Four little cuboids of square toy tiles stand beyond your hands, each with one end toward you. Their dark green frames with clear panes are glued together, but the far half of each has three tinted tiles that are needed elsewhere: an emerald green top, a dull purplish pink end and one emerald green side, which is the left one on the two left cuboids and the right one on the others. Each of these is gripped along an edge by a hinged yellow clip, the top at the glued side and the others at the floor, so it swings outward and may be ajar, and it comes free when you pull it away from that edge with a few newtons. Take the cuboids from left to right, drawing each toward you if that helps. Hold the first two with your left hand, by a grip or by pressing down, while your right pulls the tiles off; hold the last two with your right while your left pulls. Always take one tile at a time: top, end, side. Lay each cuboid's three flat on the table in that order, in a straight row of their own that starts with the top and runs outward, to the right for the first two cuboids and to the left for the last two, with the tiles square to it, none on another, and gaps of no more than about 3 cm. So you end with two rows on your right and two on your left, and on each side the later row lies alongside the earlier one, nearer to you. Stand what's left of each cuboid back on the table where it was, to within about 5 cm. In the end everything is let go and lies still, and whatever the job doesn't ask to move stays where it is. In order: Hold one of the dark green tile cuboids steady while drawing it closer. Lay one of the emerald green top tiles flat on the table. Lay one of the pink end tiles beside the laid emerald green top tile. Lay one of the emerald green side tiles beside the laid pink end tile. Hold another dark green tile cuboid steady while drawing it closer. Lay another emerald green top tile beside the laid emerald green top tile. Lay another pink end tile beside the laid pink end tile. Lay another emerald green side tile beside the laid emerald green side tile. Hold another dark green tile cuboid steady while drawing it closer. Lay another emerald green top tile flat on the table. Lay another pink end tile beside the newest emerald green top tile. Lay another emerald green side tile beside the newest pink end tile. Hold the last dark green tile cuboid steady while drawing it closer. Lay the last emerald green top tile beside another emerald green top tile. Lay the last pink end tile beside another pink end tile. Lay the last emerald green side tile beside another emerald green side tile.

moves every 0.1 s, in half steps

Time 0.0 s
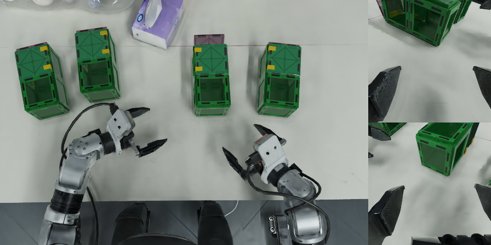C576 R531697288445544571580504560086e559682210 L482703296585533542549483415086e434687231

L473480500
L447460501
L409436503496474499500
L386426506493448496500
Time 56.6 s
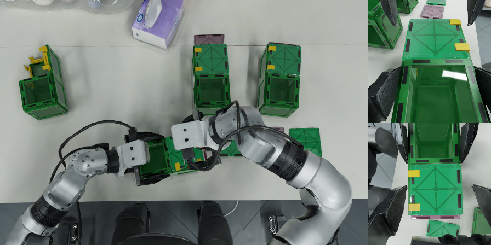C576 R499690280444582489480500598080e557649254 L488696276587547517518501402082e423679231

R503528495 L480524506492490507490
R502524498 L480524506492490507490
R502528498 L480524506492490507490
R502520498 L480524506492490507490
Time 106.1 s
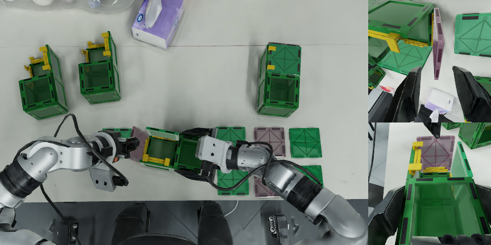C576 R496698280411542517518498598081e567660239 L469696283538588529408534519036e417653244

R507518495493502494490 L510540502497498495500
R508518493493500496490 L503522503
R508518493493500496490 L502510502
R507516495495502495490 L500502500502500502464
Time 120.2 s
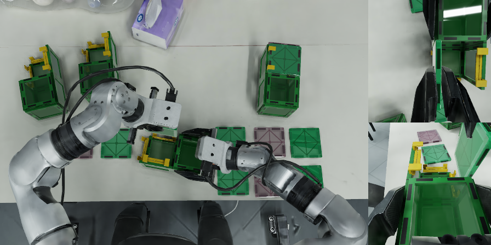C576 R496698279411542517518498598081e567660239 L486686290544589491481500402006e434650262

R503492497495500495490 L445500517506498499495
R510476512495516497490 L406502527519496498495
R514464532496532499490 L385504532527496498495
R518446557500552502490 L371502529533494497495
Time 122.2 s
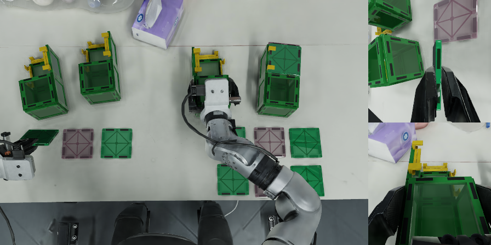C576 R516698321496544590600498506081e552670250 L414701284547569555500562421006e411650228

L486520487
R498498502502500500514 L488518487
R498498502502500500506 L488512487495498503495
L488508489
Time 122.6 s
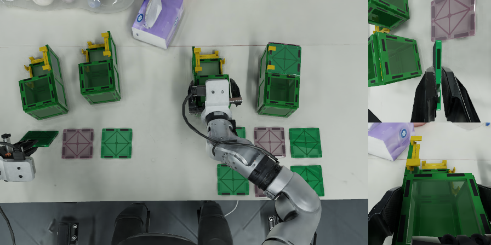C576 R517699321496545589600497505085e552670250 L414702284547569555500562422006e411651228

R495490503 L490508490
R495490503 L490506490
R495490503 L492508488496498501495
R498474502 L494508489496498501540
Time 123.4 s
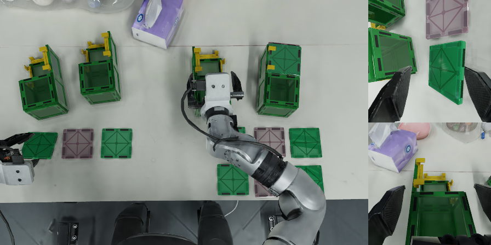C576 R516690322496542591600497506085e553667251 L413703282546570554501561421060e411652228

R500486498 L500508490498500502508
L501510488
L498508489
L493494486
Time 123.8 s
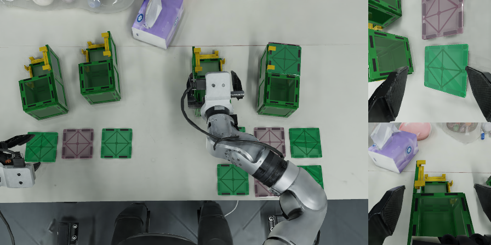C576 R516688322496542591600497506085e553666252 L413704280546571554501561420067e411651227

L487478483
L489460483
L493450486
L500466492
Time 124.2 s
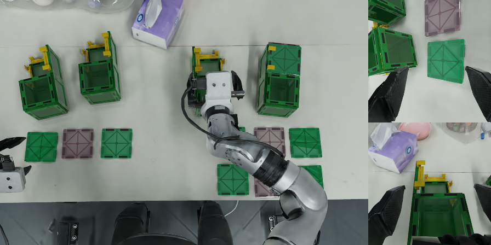C576 R516688322496543590600498506085e553666252 L410698277545571554500560420067e410646226

L503486497
hold
hold
hold
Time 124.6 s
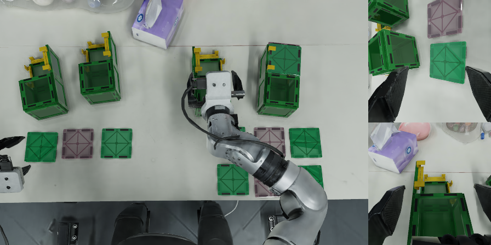C576 R516688322496543590600498506085e554665251 L411697277545571554501561420067e410644226

R531494499
R560486497
R601490495499504496500
R618500493495506493500
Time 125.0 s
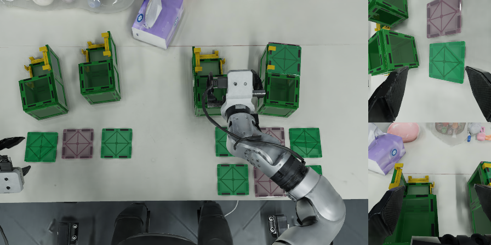C576 R530686321500543590600495503085e560662247 L410697277545571554501560420067e410644226

R627510499491514484500
R620516503489520475500
R602522504487522475500
R587522503489520477500
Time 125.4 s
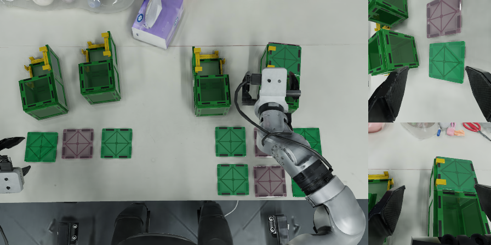C576 R549687321515547587598483493085e565657243 L410697277545571554501560420067e410644226

R553518501493512486500
R529510500498506491500
R513506499
R511504498
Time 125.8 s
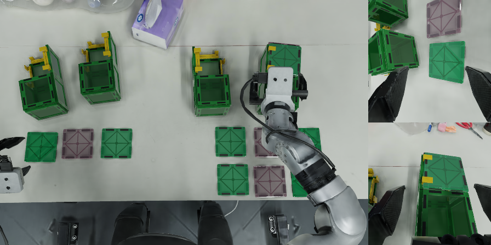C576 R553689321519548586597479490085e565657243 L410697277545571554501560420067e410644226

R509504498
R509506498
R506504499
R504502499
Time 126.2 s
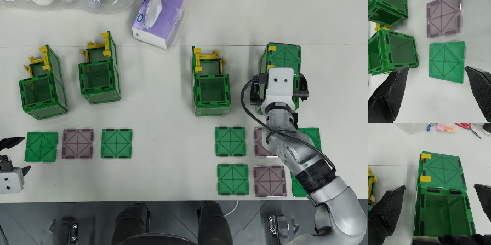C576 R554689321520548586597478490085e565657243 L410697277545571554501560420067e410644226

R504502501
hold
hold
hold
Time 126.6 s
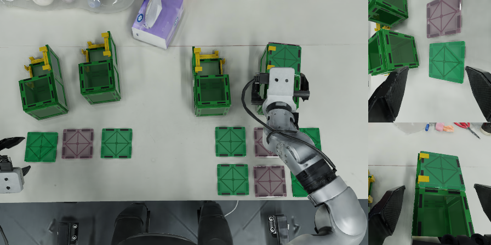C576 R555689321521548585597477489085e565657243 L410697277545571554501560420067e410644226

hold
R502510500
R506518501498502500500
R506526501
R504530501
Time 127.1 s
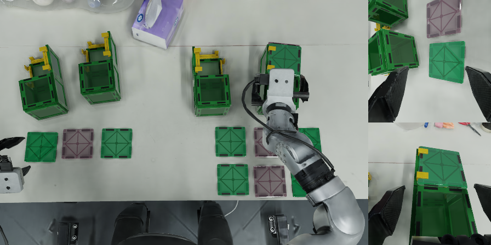C576 R555692321521548585597477489085e565658243 L410697277545571554501560420067e410644226

R511524498
R519516498
R523512499
R527510498
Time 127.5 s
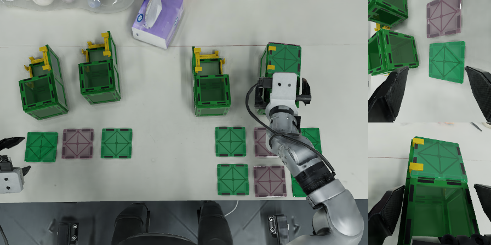C576 R558696321521549585597477489085e565659242 L410697277545571554501560420067e410644226

R519512498502502511500
R515516497502502519500
R508516500504502529500
R502512502506504536500
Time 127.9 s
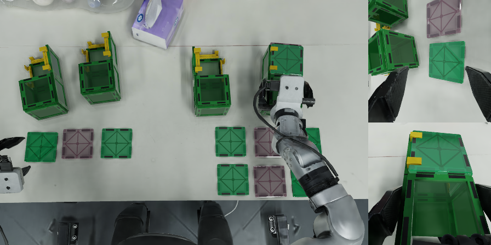C576 R559699320515549586599489489085e566661240 L410697277545571554501560420067e410644226

R502506502504504528500
R502500502503502515500
R500496502501500506481
R500496502501502504481
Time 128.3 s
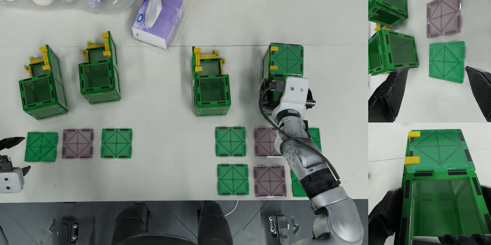C576 R559700321512549586599497489083e566662239 L410697277545571554501560420067e410644226

R502496500500502502485
R502496500500502502485
R500496500500502502485
R502478500
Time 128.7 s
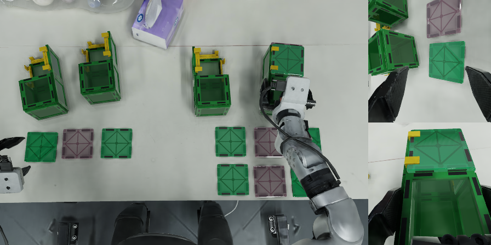C576 R560700320512550586599498488083e566662239 L410697277545571554501560420067e410644226

R500462500
R497464503
R492472507506498501490
R494484507
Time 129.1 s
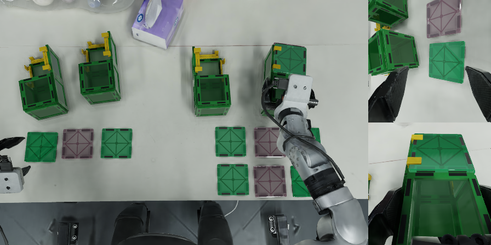C576 R560697320512551585599497487082e567660239 L410697277545571554501560420067e410644226

R499486506
R501486506
R501486506
R501488506
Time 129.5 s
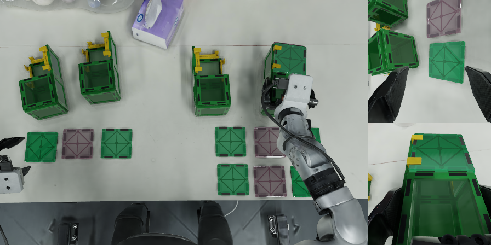C576 R560697320512551585599498487082e567660239 L410697277545571554501560420067e410644226

R499490504
R499492504
R500496502
hold
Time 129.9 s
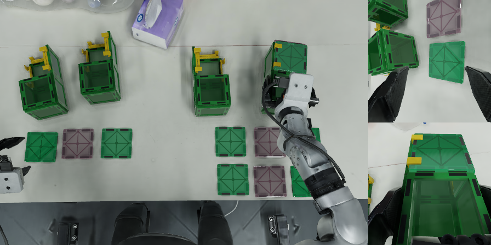C576 R560695320512550586599498487082e567659238 L410697277545571554501560420067e410644226

hold
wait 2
R490474492498484500490
R480446481498470500490
R453416463498448500490
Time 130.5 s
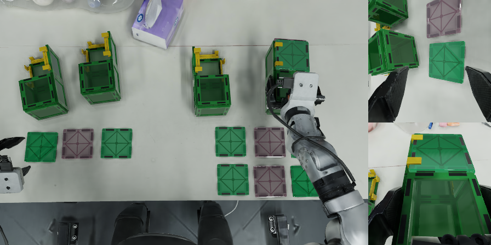C576 R559688319503549587600497498082e569654236 L410697277545571554501560420067e410644226

R425406451498434502490
R399412435496424501490
R389422427493424503490
R379446417493424503490
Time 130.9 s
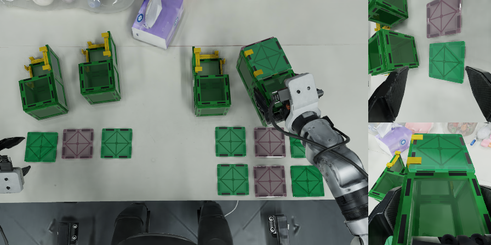C576 R544671309466549580591497541082e572642230 L410697277545571554501560420067e410644226

R378460412494424501490
R376486410494424501490 L519498508494502499512
R378502410494424499490 L537496516486506497512
R385534416497426497490e498538526 L566492525476510497507
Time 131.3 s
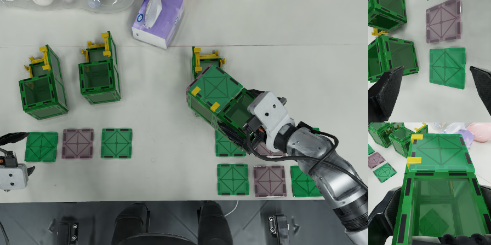C576 R521668295433550554562500578082e572641229 L415696279547574549498556417079e411643226

R387556416496426499490e494556540 L584490528468510495500
R407580429497430497490 L593488522464512494500
R423590440499434496490 L595486516462510494500
R442606455497458495490 L595484506462512496500
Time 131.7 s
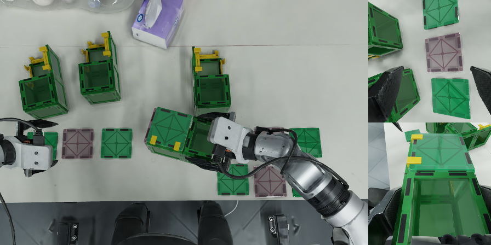C576 R502679283416550521524500597082e570652236 L430694283551581528492537408079e411641229

R458612466497484495490 L596480500464512496500
R471594475 L595478496464512494500
R474572478 L596474492464512494500
R481546484 L599472487462514496500
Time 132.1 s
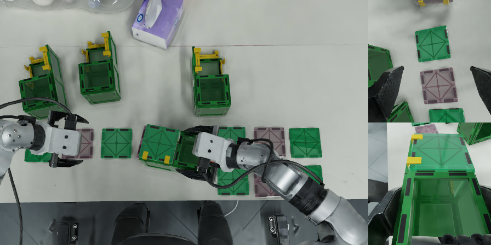C576 R497694279416552517520500598082e567660238 L446690283555583506486516402079e413645235

R486534487 L600470483462514498500
R492530490 L608474482469510500500
R494532490 L612478483479506502500
R498538489 L614484486489504502500
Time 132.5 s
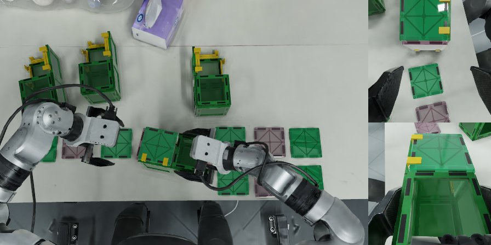C576 R497698279416551518520499598082e566663238 L466686281557582488480499402079e417649246

R498542489 L611490489
R501536488494498501490 L595496494
R501528488492498498490 L580498499
R499520485492498498490 L547498502
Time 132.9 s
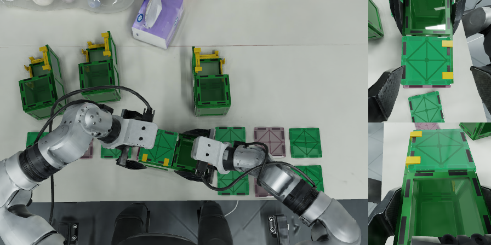C576 R497700280415550518520498598081e566664237 L480686279556582486480497402079e423652254

R499520485493500496490 L524494503
R499520485493500496490 L509490504506500499500
R499520485493500496490 L509490504507502497500
R501520486493500496490 L511488504507504497500
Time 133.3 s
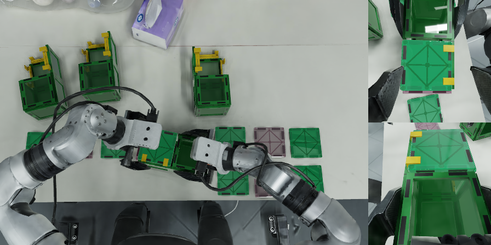C576 R496700279415549518520498598081e566664237 L482687279555582486481496402079e425652255

R501518488493500496490 L511488504507504497500
R503518488493500496490 L507490504506502499500
R502516490493500496490 L505494503
R502516490493500496490 L503496503
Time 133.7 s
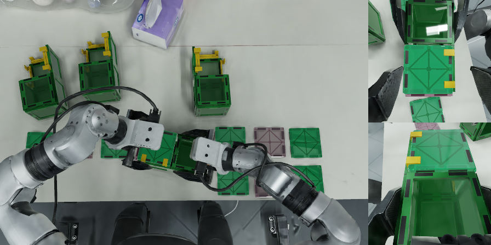C576 R496700279415549518520498598081e566664237 L483685279556582487480498402079e425652255

R502516490493500496490 L502498502
R502516490493500496490
R502516490493500496490
R502516490493500496490
R502516490493500496490
R502516490493500496490 L502518511502500498500
R502516490495500497490 L502536519506500499500
R502516490495500497490 L501540516
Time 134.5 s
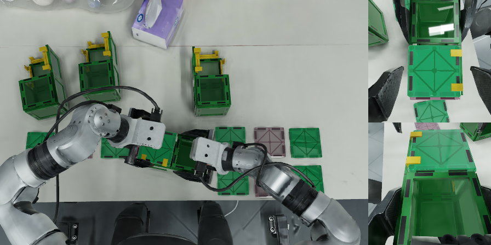C576 R496700279415549518520498598081e566664237 L484688281556582489480501402079e426653255

R502516490493500496490 L498532508
R504516491493500496490 L498526502
R504516491493500496490 L498526500
R502516490493500496490 L498518500
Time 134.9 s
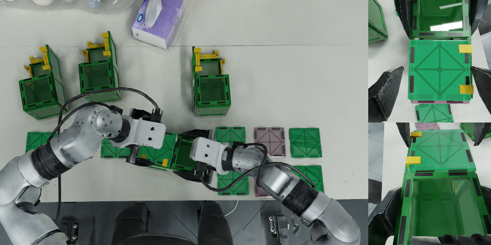C576 R496700279415549518520498598081e566664237 L484692282556582490480502402079e426655255

R502516490493500496490 L498510498
R502516490493500496490 L498506498498500502480
R504516491493500496490 L498506498498500502480
R504516491493500496490 L498504500498500500489
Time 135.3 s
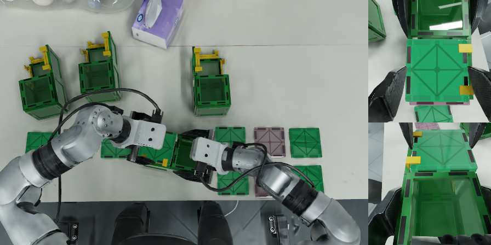C576 R496700279415549518520498598081e566664237 L484693282556582489479502402070e426656255

R502516490495500497490 L500504500498500500490
R502516490493500496490 L500504500500500500490
R502516490493500496490 L498504500500500502490
R504516491493500496490 L501498506506500499490
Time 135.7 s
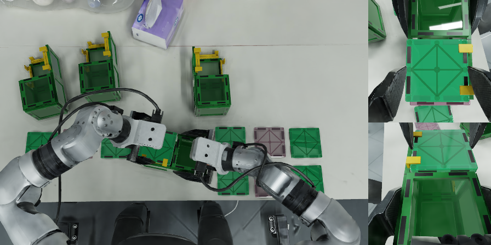C576 R496700279415549518520498598081e566664237 L484693282556582489479502402070e426656255

R502516490493500496490 L501496515511498498490
R502516490493500496490 L504494528511498498490
R504516491493500496490 L505494536506498499490
R504516491493500496490 L505494542
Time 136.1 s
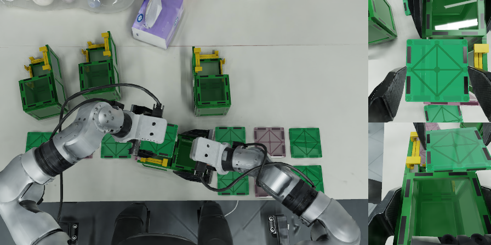C576 R496700279415549518520498598081e566664237 L485693286557582494481507402070e427656256

R502516490493500496490 L505494534
R502516490493500496490 L503496525
R504516491493500496490 L502478517
R504516491493500496490 L503458513
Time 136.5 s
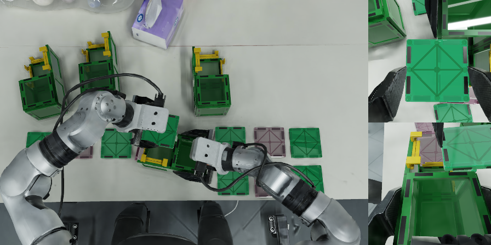C576 R496700279415549518520498598081e566664237 L485691291556582495481507402070e430655259

R504516491493500496490 L502464509
R504516491493500496490 L502480502
R504516491493500496490 L502490498
R504516491495500497490 L505490497
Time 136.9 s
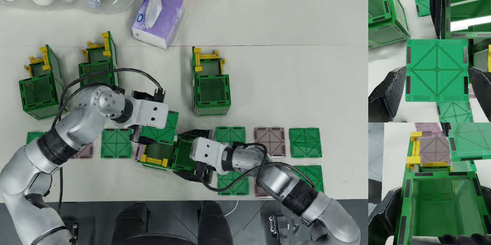C576 R496700279415549518520498598081e566664237 L485689292556583495481507402070e431654259

R502516490495500497490 L504490499
R504516491493500496490 L505490497
R504518491493500496490 L502494498
R504516491493500496490
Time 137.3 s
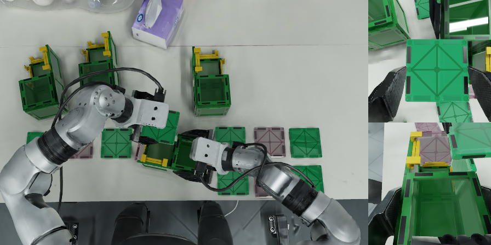C576 R496700279415549518520498598081e566665237 L486688292557582494481507402070e431654260

R504516491493500496490
R504516491493500496490
R504516491493500496490 L471492494498496500490
R504516491493500496490 L444484486498494500490
R504516491493500496490 L409488468496490499490
R504516491493500496490 L394494452494488499490
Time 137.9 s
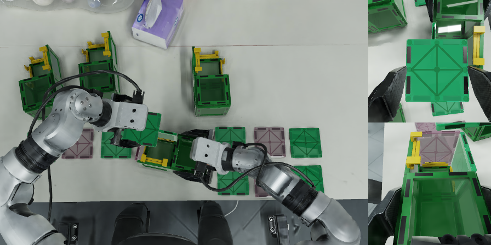C576 R496700279415549518520498598081e566665237 L473686289556583497487505401070e423651252

R504516491493500496490 L399516439494486499490
R504516491493500496490 L416532433495488497490
R504516491493500496490 L451560426497490495490
R504518491493500496490 L475576425499488496490
